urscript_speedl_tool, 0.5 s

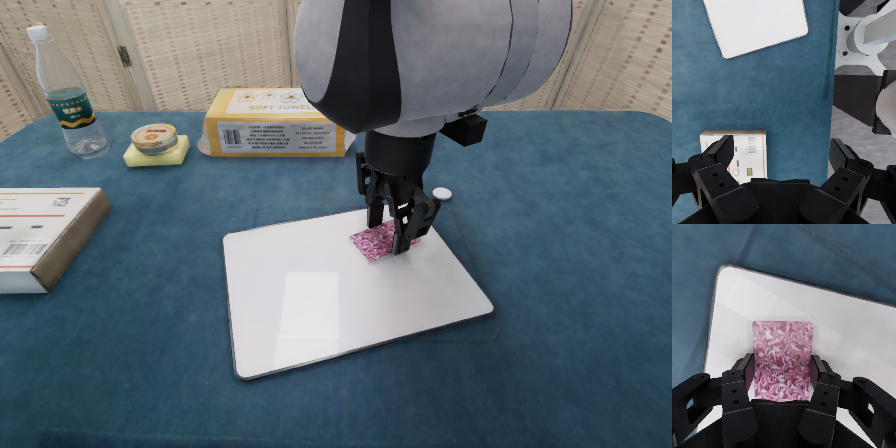R 70 319 362, 0 100 0, 49 0 -87, 49. L -250 41 236, 2 100 -4, -2 -4 -100, 85. Camera 342, 0 65 76, 100 0 0

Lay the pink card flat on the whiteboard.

speedl(in_tool([0.019, -0.006, -0.024, -0.01, -0.01, 0.00]), a=5) # right
rq_move(45) # right
speedl(in_tool([0.000, 0.000, 0.000, 0.00, 0.00, 0.00]), a=5) # left
rq_move(0) # left
